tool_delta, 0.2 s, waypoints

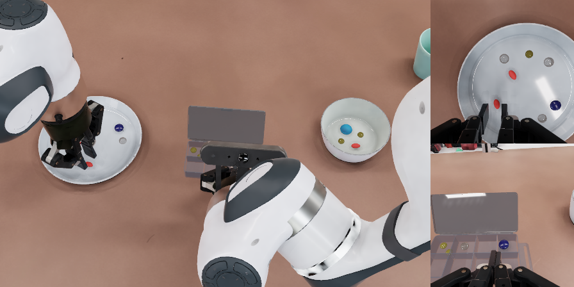R 29 825 448, 8 62 78, 100 0 -10, 1. L -244 818 467, 0 100 0, 51 0 86, 21. Camera 854, -2 86 52, 100 2 0

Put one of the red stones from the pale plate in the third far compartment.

R500500500500499500499 L500500510500500501499
